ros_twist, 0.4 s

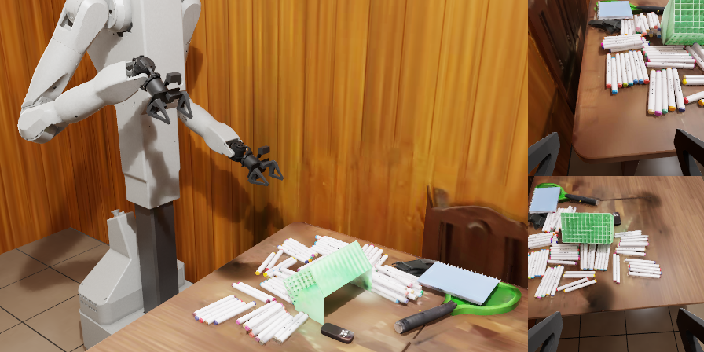R 439 -213 522, 78 1 -63, 0 -100 -2, 89. L 450 242 187, 93 -1 -38, -2 -100 -1, 89. Base. Head 0 42. Camera 1689 -1276 920, -61 72 -34, 76 65 0

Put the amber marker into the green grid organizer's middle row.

right_twist: {linear: {x: 0.000, y: 0.000, z: 0.000}, angular: {x: 0.00, y: 0.00, z: 0.00}}
right_gripper: {position: 0.089}
left_twist: {linear: {x: 0.000, y: 0.000, z: 0.000}, angular: {x: 0.00, y: 0.00, z: 0.00}}
left_gripper: {position: 0.089}
cmd_vel: {linear: {x: 0.049, y: -0.001}, angular: {z: -0.042}}
head: {pan: 0.00, tilt: 0.00}
